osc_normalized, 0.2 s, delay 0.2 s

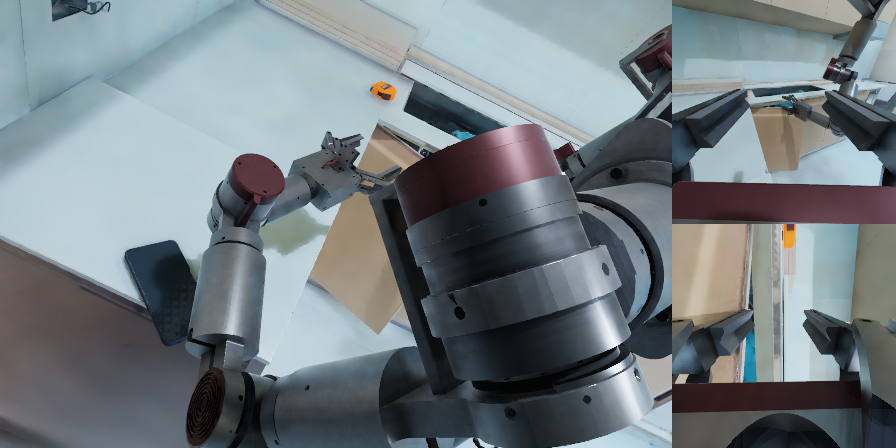R 328 -495 -31, 67 -75 2, -1 2 100, 59. L 318 -28 156, 0 -100 -2, -100 0 2, 81. Camera 42 669 621, 28 -69 -66, -70 -62 35

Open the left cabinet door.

[-0.002, 0.023, 0.000, -0.007, -0.001, 0.008, -0.45, 0.000, 0.000, 0.000, 0.000, 0.000, 0.000, -1.00]
